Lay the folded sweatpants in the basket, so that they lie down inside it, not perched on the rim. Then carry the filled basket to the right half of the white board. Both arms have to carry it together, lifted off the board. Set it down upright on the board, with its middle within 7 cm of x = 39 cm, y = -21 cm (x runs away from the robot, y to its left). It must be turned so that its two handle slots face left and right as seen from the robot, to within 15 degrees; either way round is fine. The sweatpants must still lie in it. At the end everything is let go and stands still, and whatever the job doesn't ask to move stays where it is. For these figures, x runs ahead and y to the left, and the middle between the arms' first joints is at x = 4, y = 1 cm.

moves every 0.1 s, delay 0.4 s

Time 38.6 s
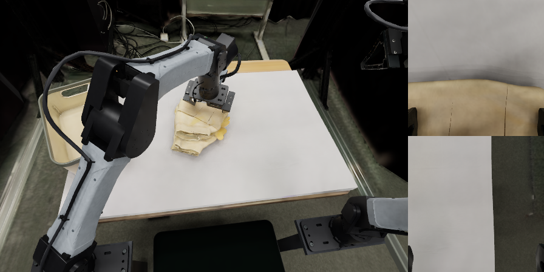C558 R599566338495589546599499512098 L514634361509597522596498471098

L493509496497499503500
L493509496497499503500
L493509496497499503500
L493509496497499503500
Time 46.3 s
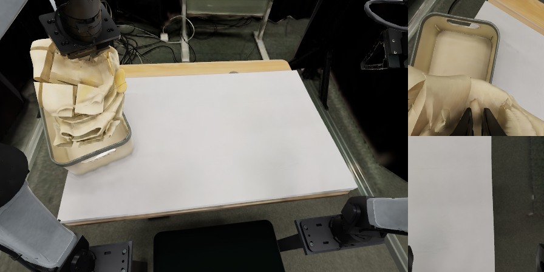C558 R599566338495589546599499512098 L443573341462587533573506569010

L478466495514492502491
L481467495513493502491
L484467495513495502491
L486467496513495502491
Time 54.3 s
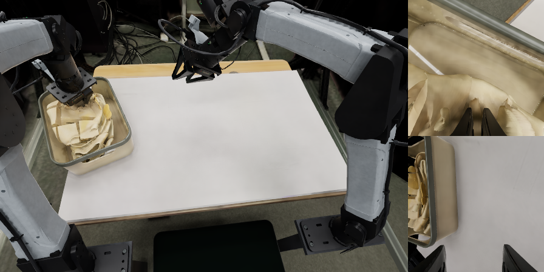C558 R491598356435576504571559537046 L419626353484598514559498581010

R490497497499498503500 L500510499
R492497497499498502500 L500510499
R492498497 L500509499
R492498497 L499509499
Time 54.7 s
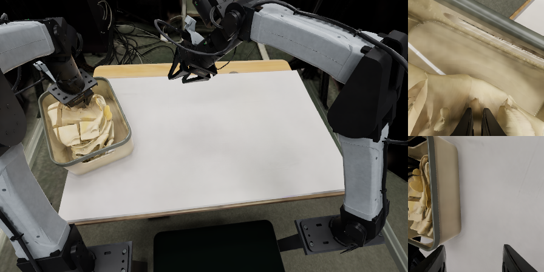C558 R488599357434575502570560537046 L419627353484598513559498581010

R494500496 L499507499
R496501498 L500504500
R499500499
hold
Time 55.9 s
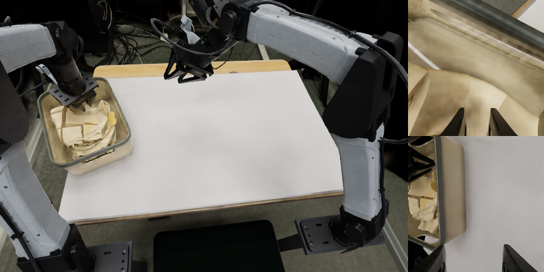C558 R486598356433574501569562538046 L419629353486598513559498581044

R494502497 L501483499503502503500
R488505494 L502467499505504505500
R484507492 L502455499508505506500
R481510492 L501445498511507508500
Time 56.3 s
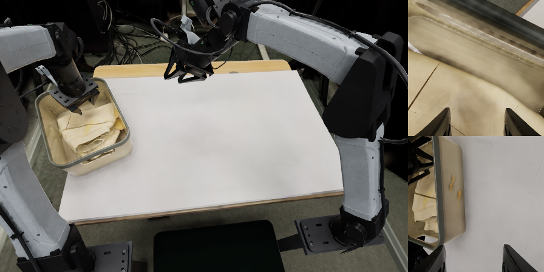C558 R486598356433574501569562538046 L419630352486598512558499581045

R481513494 L503444495512509509500
R484513496 L505453491510509509500
R482513496 L503467479510510509500
R480513496502503499500 L501478469511511511500
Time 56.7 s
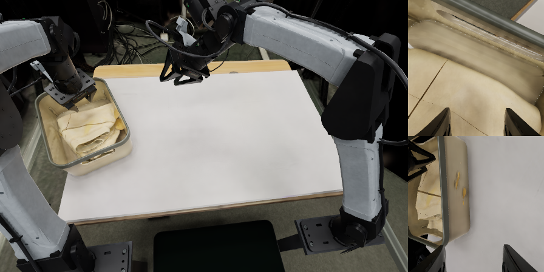C558 R482598352432573499567563539046 L418621352483597518559496580045

R483511498502503499500 L500484471509510510500
R484510498502502499500 L498486469509510510500
R483510499502502499500 L496491467510510510500
R483508500502503500500 L496494464508510510500
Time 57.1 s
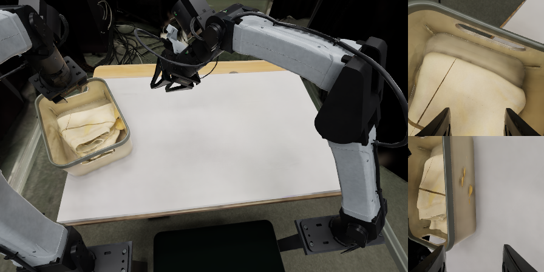C558 R476602349432573498567563538046 L419611345477592531566491575045

R481508498502503500500 L493493463509509510500
R481508497502502499500 L493494463510510511500
R482508498503502499500 L495495465509510510500
R482509498503502499500 L496495466509510509500
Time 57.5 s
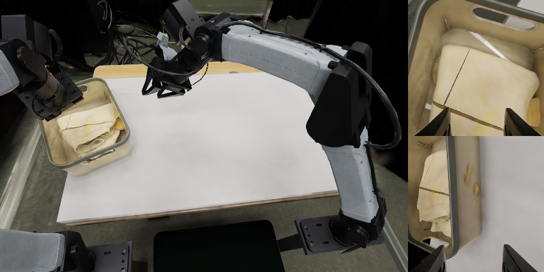C558 R471605346432574498568563538046 L419610334473586543573489567045

R483509498502503499500 L498496469508511509500
R484507500503503500500 L499497471507511508500
R487506501503503500500 L501496481506510506500
R488505502503503500500 L501502489505509505500
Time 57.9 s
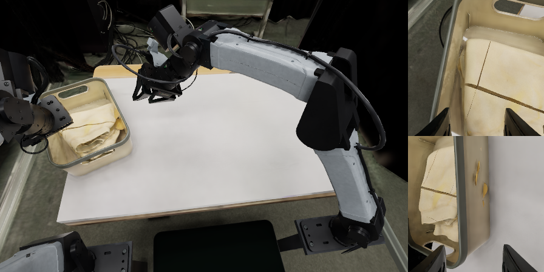C558 R465607343433574497567563538046 L416609321468578554578490562045

R489504503503502500500 L501507495504508504500
R490505503503502500500 L501510495503507503500
R491505503503502500500 L501507497503506502500
R492504503502502500500 L502505498503506502500
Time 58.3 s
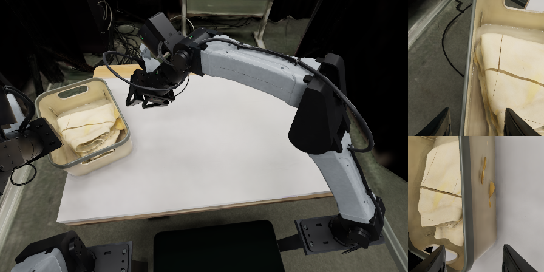C558 R461609341433574497568563538046 L414609312466571561582491556045

R491503503503502500500 L502504499503506502500
R492503503503502500500 L502504499503506502500
R492504503503502500500 L501503499503505502500
R494504503502502500500 L502501500503505502500
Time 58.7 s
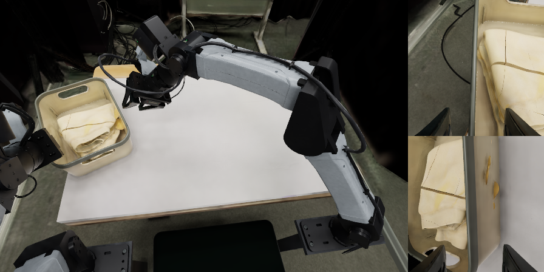C558 R459610340433574497568563538046 L413613310466569564584492554045

R495504505502502500500 L502499502502504501500
R496503505503502500500 L503498503502504501500
R497502505503502500500 L502496503502503501500
R497502505503502500500 L502497503502503501500
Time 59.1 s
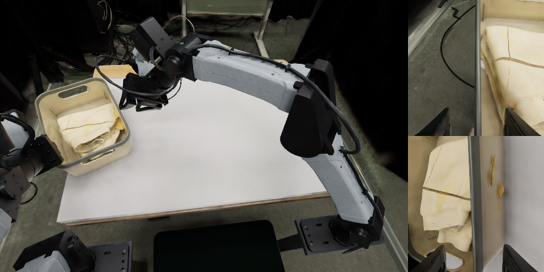C558 R457610339433574497568563538046 L413616308467568565585492552045

R497502505503502499500 L502497503
R498503504 L502497502
R499502503 L501498501
R500501501
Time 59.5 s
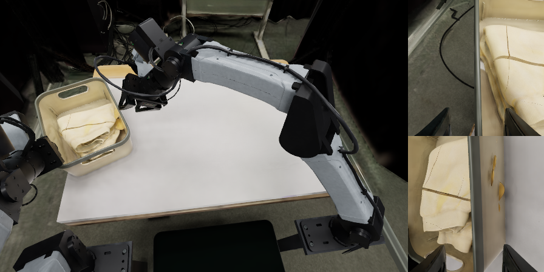C558 R457610339432574498568563538046 L413616309467567566586492551045

R500500501
hold
hold
hold
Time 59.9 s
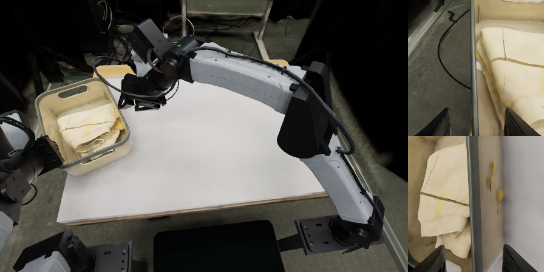C558 R456611340433574500569562538046 L413615309468566568587492549045

hold
R494509500499498500500 L497507505500498500500
R488515501 L495513510
R486520500499497500500 L495519509498497499500
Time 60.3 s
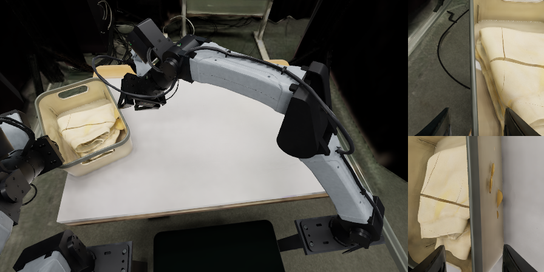C558 R456611340433574501569562538046 L414615309468566568587492549045

R490517498499497499500 L497520504496496498500
R491511497 L498514504498497499500
R491505498 L498511505499497499500
R492504499 L498511505
R493506498 L499511504
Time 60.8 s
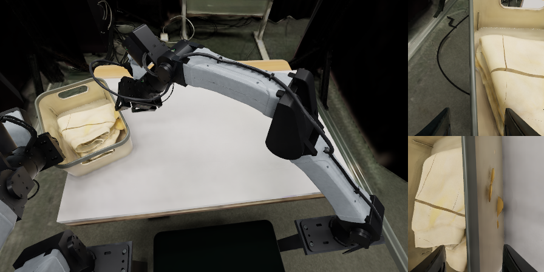C558 R453617341434575500569561538046 L411618313467565569587492549045

R494508498 L499510503
R494508499 L499510503
R495507499 L499509504
R496505499 L500509502
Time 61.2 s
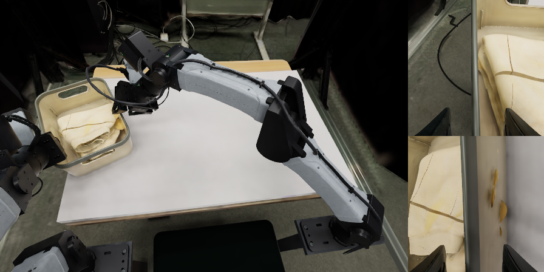C558 R450619341433574500568562539046 L410620315467565568586491550045

R498503499 L501507500
L501505500
L501504500
L501504500
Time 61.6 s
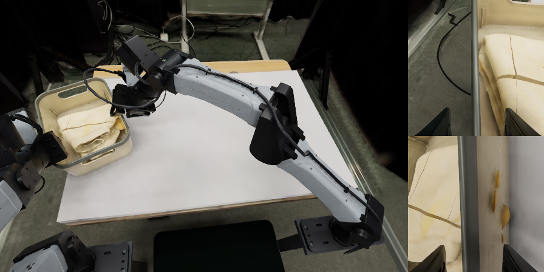C558 R448621341433574499568562540046 L409622317467565568586491550045

L501503499
L501502499
L501502499
hold
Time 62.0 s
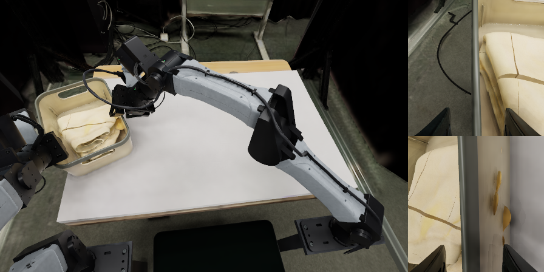C558 R448621341433574499568562540046 L409623317467566568586491550045

hold
hold
R500500499500500500494 L500500500500501500460
R500500500500500500494 L500500500500501500460
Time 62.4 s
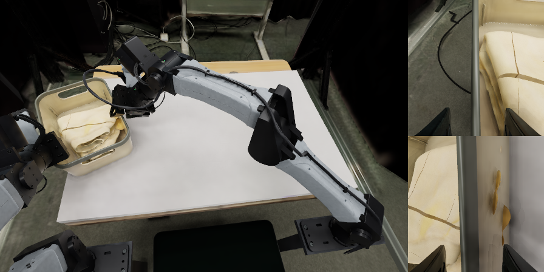C558 R448621341433574499568562540046 L410623316466566567585491552045

R500500500500500500489 L500502499499500500478
R500500500500500500489 L501504498498500499493
R500500500500500500489 L501504498498500499494
R500500499500500500489 L501503499499500499494
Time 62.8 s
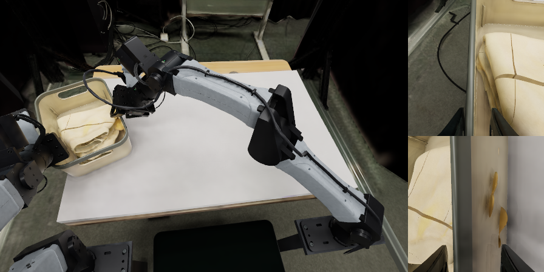C558 R448621341433574499568562540041 L409622317466565568585491551007

R500500499500500500489 L501503499
R500500500500500500489 L501502499
R500500500500500500490 L501502499
R500500500500500500494 L501502499
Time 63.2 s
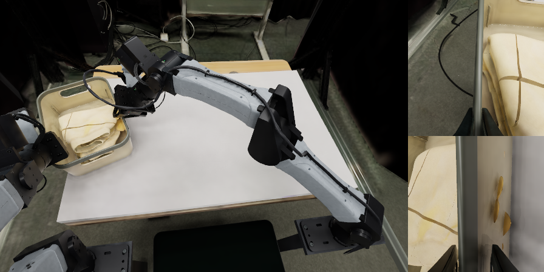C558 R448621341433574499568562540023 L409622317465565568585492552007

R500500500500500501494 L501502499
R500500500499500501494 L501502499
R501500499499500500504 L501502499
L501502499
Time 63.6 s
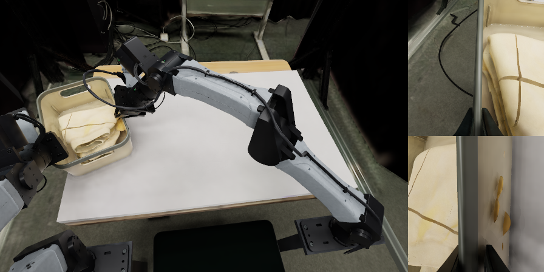C558 R448622341433575499568561540019 L409622317465565568585492551007

L501502499
L501502499
L501502499
R504486498 L503488500500501499494
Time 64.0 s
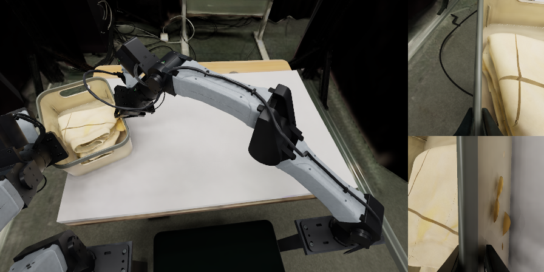C558 R448622341433574499568561540019 L409622317465565568585493552007

R507472497499502500500 L506474500500503499494
R514460497500505501500 L510464505501505500494
R520450498501509503500 L512453512504507501494
R516454502502509504500 L508457516507506502494
R507458507503507505500 L501461517510504503494
R499462509504505506500 L495466516511501504495
R498464508504504506500 L494467515510501504495
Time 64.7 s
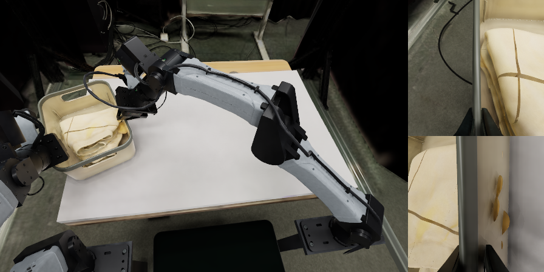C558 R452620338437577497571560537018 L414621313471573562587494548006

R498464509504504507500 L494467515510501504495
R498464509504504507500 L494467515510501504495
R498468507503503506500 L495470513509500504495
R498476503501502504500 L497480509507500502495
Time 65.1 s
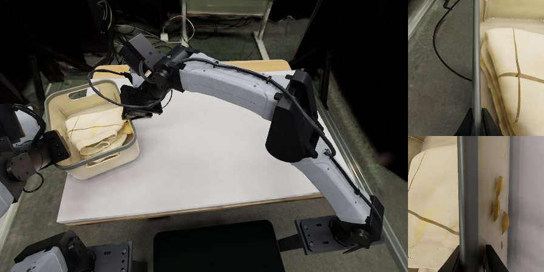C558 R454618337438578499573559535018 L415619314473573563588493546006

R497485500499501503500 L497489505504499501495
R497491498498500503500 L498494503503499500495
R497494497497500503500 L499497502
R498495496497500502500 L499498501
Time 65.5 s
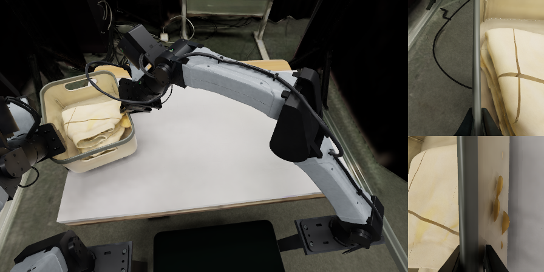C558 R454612339435576505572559537018 L414613317472568567589493544006

R498496496497500502500 L499498501
R498496497497499502500
R498496497498499502500
R498496497498499502500
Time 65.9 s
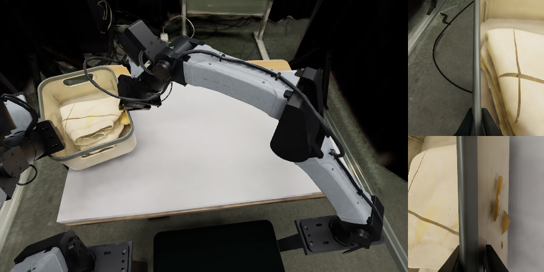C558 R454611340435576505572559536018 L414612318472567568590493544006

R498497496498499502500
R498497496
R498498497
R499498497
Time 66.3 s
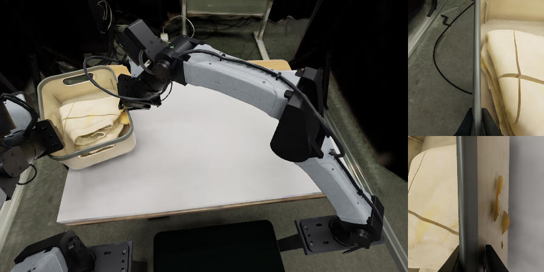C558 R454610340435575505572560536018 L414611318471567569590493544006

R499498497
R499499497
R500499497 L502502500
L502502500
L502502500
L501502500
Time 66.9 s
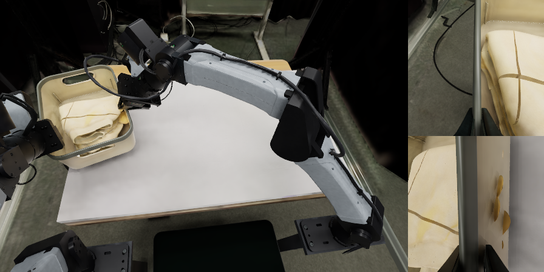C558 R453610340434575505571561535018 L414611318471566569590493544006

hold
L501502500
R515501497499504497500 L512502504500505499495
R529501493499509494500 L523502509499510500494
